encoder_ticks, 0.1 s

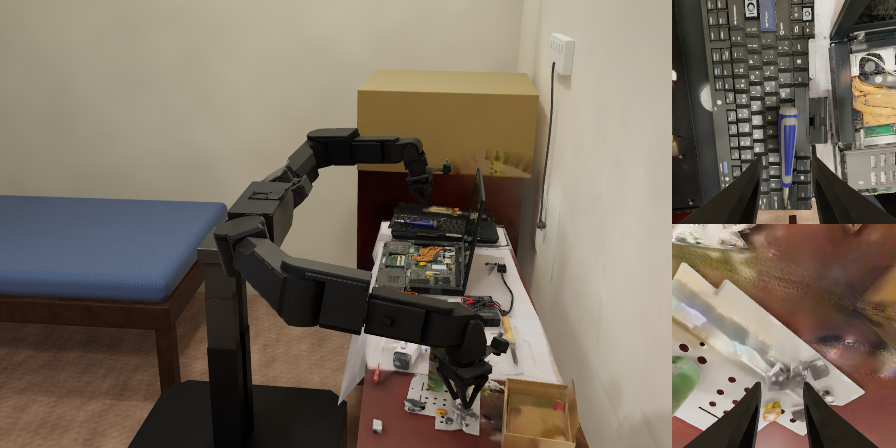R joints -103 60 115 -62 -97 36 75, 601 -476 30, 6 5 -100, 58 -81 -1, 32. L joints 123 -77 -114 101 95 14 -82, 523 441 130, 28 -1 -96, -15 -99 -4, 37. Torso joints 200. Base. Camera 501 -1645 807, -12 93 -34, 99 12 0
871,2731,3361,1347,947,2458,2905,32,3453,1175,752,3194,3128,2204,1119,37,200,0,0,2048

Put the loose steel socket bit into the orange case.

833,2731,3357,1347,915,2466,2963,33,3453,1175,752,3194,3128,2204,1119,38,200,0,0,2048
